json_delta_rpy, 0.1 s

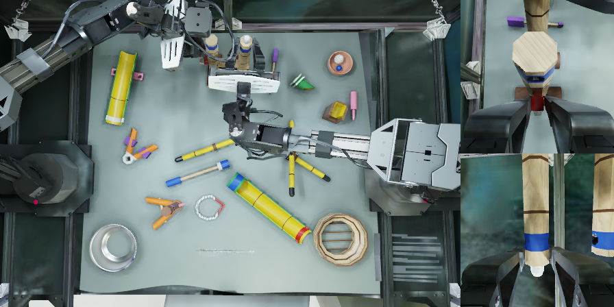R 301 -40 199, 97 -6 -25, 7 100 3, 26. L 307 64 136, -3 -57 -82, -100 7 -2, 11. Camera 3 -2 854, 7 0 -100, 0 -100 0

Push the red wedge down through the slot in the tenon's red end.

{"right": {"grip": 0.00}, "left": {"position": {"x": -1.0, "y": -0.3, "z": -2.9}, "grip": 0.00}}
